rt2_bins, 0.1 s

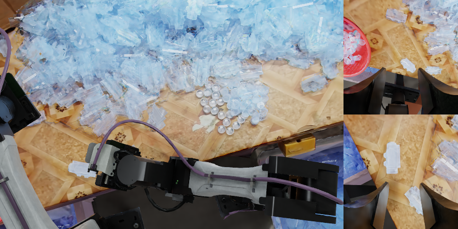R 159 137 79, 42 75 -51, 87 -49 0, 49. L 282 268 229, 35 11 -93, 29 -96 -1, 51. Camera 61 4 1058, 17 -5 -98, -28 -96 0

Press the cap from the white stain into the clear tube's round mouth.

0 130 119 137 124 130 125 109 128 128 128 128 128 128 107
